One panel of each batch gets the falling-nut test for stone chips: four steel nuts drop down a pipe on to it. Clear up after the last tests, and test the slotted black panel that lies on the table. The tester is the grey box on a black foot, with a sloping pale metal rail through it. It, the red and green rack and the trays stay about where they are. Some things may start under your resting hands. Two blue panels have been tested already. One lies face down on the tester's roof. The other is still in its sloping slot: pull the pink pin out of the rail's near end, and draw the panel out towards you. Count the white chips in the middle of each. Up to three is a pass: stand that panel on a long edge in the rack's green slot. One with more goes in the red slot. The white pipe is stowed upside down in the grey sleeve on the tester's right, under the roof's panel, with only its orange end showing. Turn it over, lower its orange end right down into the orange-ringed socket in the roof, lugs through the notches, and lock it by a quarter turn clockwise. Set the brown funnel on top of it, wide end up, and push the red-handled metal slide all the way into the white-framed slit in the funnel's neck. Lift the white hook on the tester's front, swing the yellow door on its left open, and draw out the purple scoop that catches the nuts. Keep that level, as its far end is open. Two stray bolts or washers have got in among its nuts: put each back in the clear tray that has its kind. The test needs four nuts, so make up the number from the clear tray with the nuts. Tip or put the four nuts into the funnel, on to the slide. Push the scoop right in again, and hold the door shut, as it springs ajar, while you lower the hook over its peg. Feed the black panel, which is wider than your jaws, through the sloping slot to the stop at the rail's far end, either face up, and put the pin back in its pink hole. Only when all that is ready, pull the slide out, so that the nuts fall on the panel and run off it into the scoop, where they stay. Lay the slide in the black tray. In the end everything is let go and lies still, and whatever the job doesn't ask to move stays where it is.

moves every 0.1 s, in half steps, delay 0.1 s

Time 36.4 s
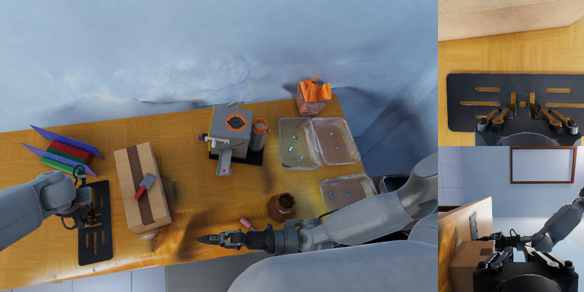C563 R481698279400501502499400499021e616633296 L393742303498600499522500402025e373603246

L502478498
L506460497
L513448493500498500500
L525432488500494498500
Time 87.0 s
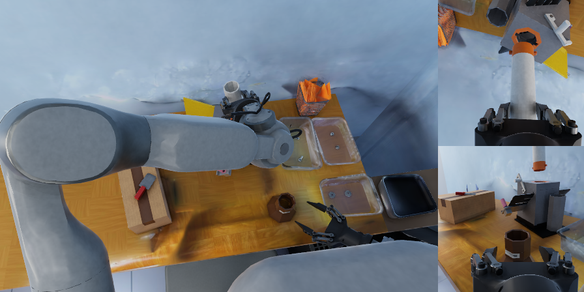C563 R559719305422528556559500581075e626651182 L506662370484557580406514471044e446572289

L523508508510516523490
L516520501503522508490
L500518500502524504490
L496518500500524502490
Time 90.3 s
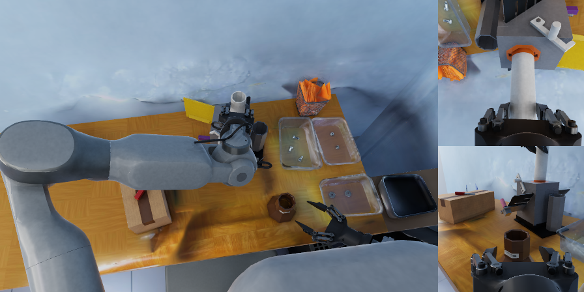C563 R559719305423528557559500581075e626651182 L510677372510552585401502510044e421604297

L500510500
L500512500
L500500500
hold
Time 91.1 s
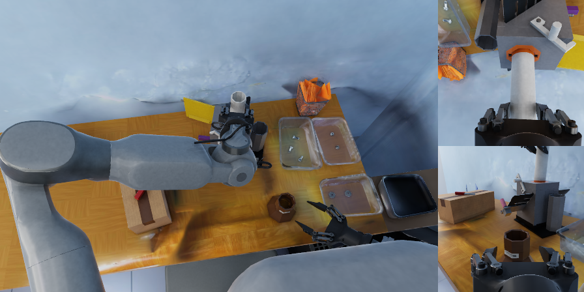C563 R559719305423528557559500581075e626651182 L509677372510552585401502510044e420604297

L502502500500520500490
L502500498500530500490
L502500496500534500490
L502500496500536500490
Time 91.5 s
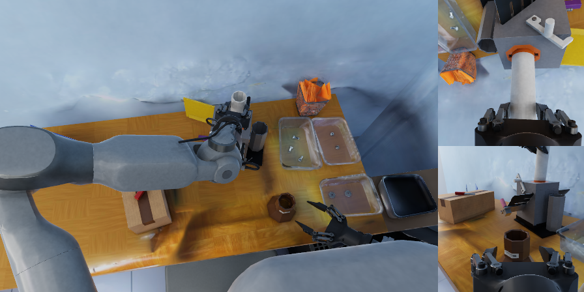C563 R559719305423528557559500581075e626651182 L510677372524552582404502526044e413603293

L502500496500536500490
L502500498500536500490
L502500498500538500490
L502500498500538500490
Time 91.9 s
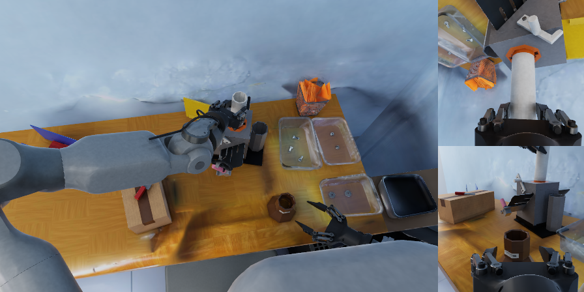C563 R559719305423528557559500581075e626651182 L510677372545552573414502551044e403602286

L500500498500536498490
L502500498500536498490
L502500498500536500490
L502500498500536500490
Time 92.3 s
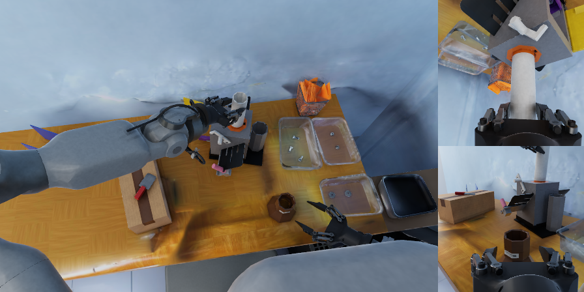C563 R559719305423528557559500581075e626651182 L510677371563552558431503572044e398601282

L502500498500536500490
L502500498500538500490
L504500500500538498490
L504500500500536498490
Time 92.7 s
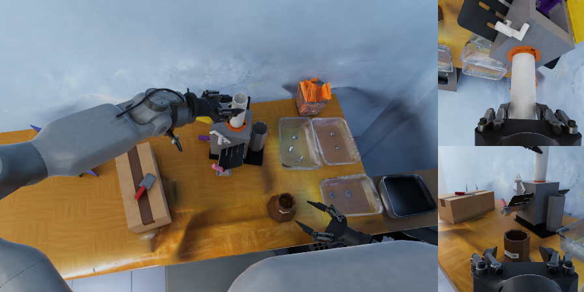C563 R559719305423528557559500581075e626651182 L510677371576552539453503588044e399601283

L504500498502536500490
L504500498502538500490
L504500498500538498490
L504500500500536498490
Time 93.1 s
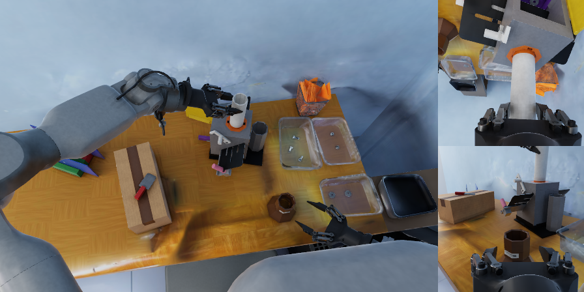C563 R559719305423528557559500581075e626651182 L510677370584551517478503598044e404604288

L506500499500534500490
L506500499500530500490
L506500499500528498490
L504500498500524498490
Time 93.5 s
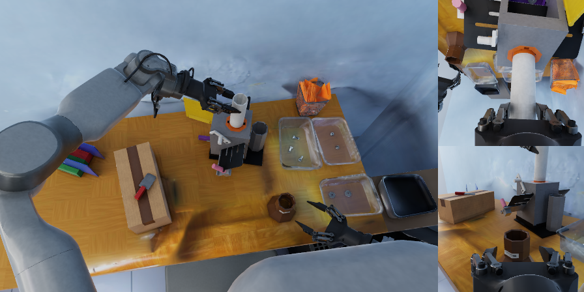C563 R559719305423528557559500581075e626651182 L510677370586551497501503600044e414608294

L504500498500522500490
L504500498500520500490
L504500498500518500490
L504500498500510498490
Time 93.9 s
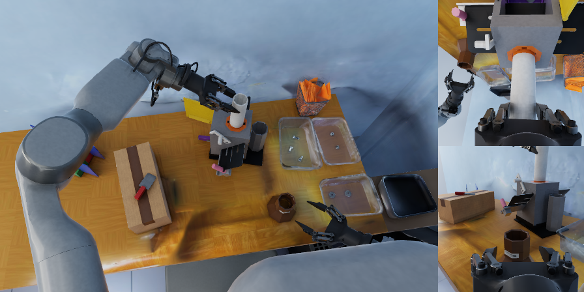C563 R559719305423528557559500581075e626651182 L510677370585551485516503599044e422613299

L500500500500500500490
L500500500500500500490
hold
hold
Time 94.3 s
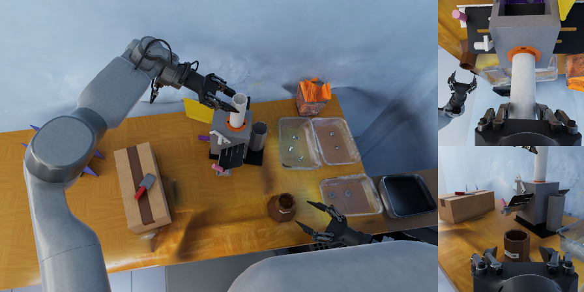C563 R559719305423528557559500581075e626651182 L510677370584551483518503598044e424614299

hold
hold
L500500500500500500519
L500500500500500500519
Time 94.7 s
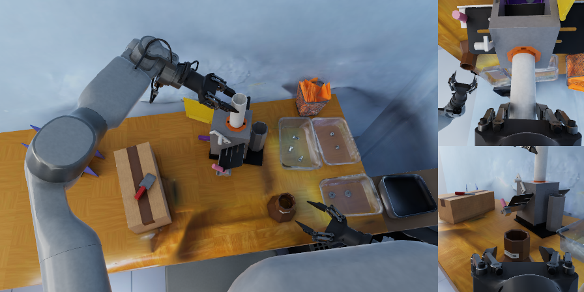C563 R559719305423528557559500581075e626651182 L510677370584551483518503598044e424614300

L500500500500500500517
L502500500500500500505
hold
hold
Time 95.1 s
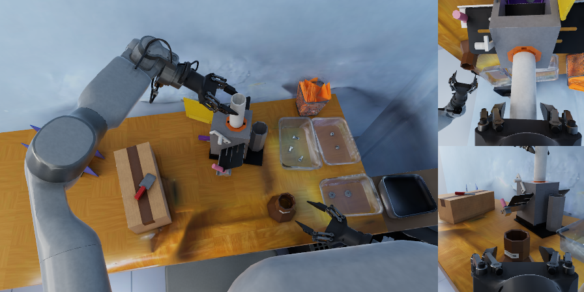C563 R559719305423528557559500581075e626652182 L510677370584551482518503598061e423614299

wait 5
R485506511 L482490502500494500500
R470512523 L463478505500486500500
R455514532 L438464502500474500500
R451512536 L430456494500468500500
R455510532 L432464470498460504500
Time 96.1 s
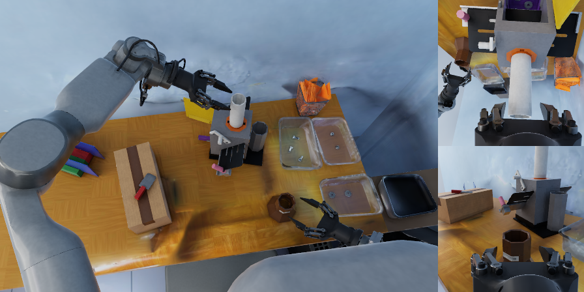C563 R553722309423529557560500580075e626656185 L501672372586551495504503600061e412608293

R463508529 L440474454495454506500
R478504516 L436504428489458513500
R491500507 L429532415482464522500
L426546409479466528500
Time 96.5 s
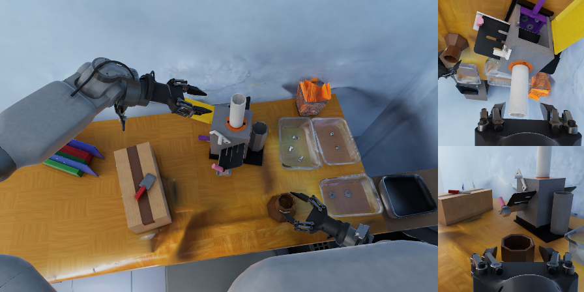C563 R548724314423528557559500581075e626661190 L485670365578558521470506595061e392596273

L424548413479466528500
L424550413477466528500
L422550414477466528500
L423548417479466528500
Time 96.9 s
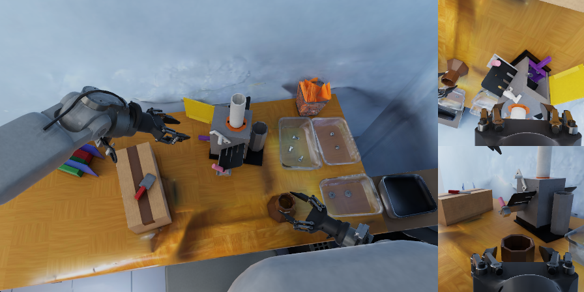C563 R548724314423528557559500581075e626661190 L468680349557577529444511582061e382590257

L421550416479464528500
L421550416477464528500e504458460
L421550418477466528500e517444473
L415552422479466532500
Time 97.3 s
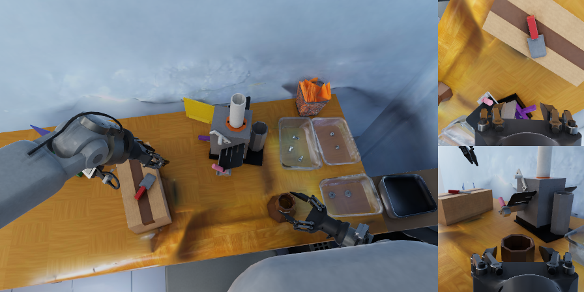C563 R547724314423528557559500581075e626661190 L451690333532591528421509561061e380586248

L417554420477466530500
L449564445484478519500e536462527
L474576478491488511500e545468554
L487566491495494508500
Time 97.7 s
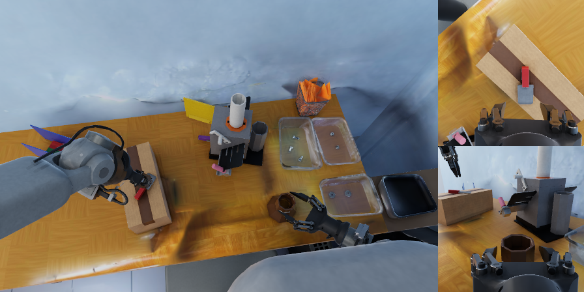C563 R547724314423528557559500581075e626661190 L439701321511597521410501543061e384578249

L496552500
L500526500e518494526
L498510500e517486514
L498500500
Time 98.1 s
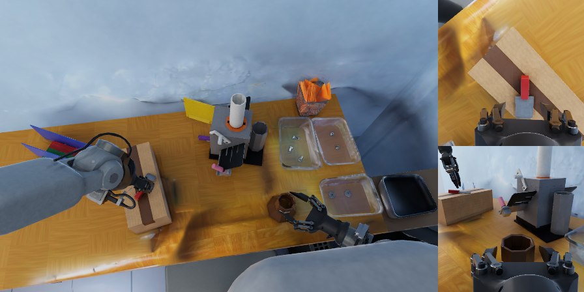C563 R547724314423528557559500581075e626661190 L438710321508598519409500542061e389578257

hold
hold
hold
R500500500500498500460
R500500500500498500460
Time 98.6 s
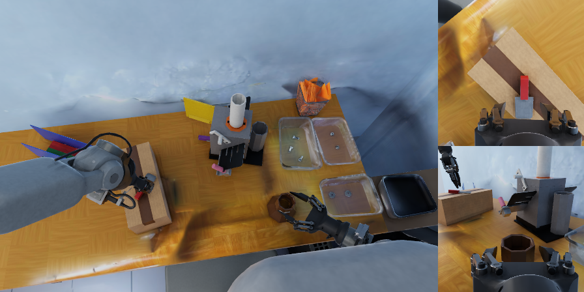C563 R548724314422528556559500581070e626661190 L438710321508598519409499542061e390577257

R500498500500500500460
R500498500500500500460
R500500500500500500460
R500500498500500500460
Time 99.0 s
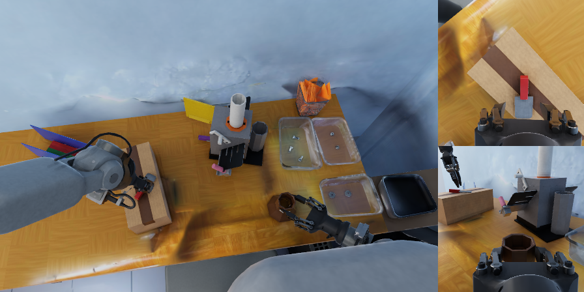C563 R548724314422529556558499581054e626661190 L438710321508598519409499542061e390577257

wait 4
R500476500
R500452500
R504420518511496491490
R513406533520492480490
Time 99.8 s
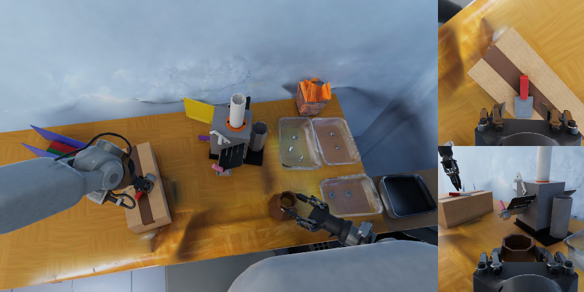C563 R548718314423529556558498581054e628658190 L438710321508598519409499542061e390577257

R521400554529488467490
R524402564536484459490
R526400571538482457490
R526402571538484457490
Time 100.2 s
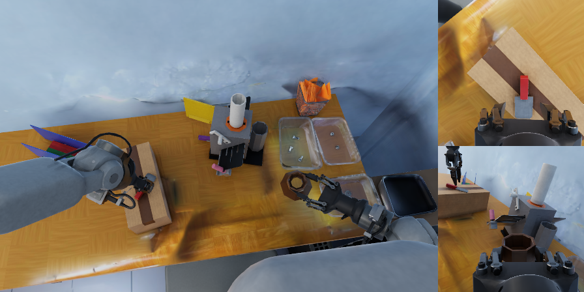C563 R553700325426537556548469582054e633653194 L438710321508598519409499542061e390577257

R521402572540484457490
R518404570540484457490
R512410567540486459490
R506414563542486462490
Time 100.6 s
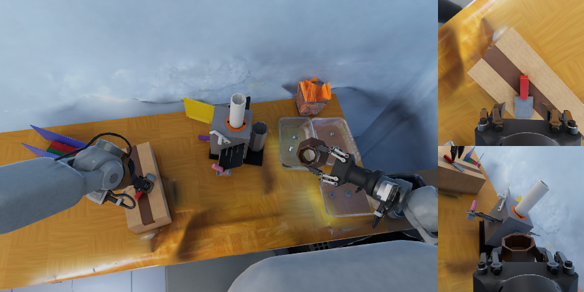C563 R558683338432543560525437574054e638649204 L438710321508598519409499542061e390577257

R497420558544486462490
R493424558544486462490
R483432551543486464490
R481436549545488466490
